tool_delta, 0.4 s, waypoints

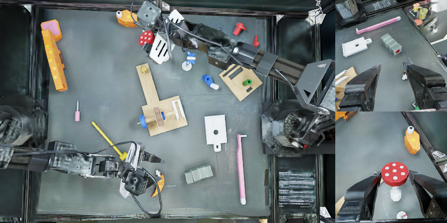R -17 712 260, -57 78 25, 46 5 89, 51. L 20 722 -139, 85 50 -18, -27 10 -96, 42. Camera 846, 6 100 5, 100 -6 0

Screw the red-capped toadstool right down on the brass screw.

R517449487503538500459 L529505508486484530499
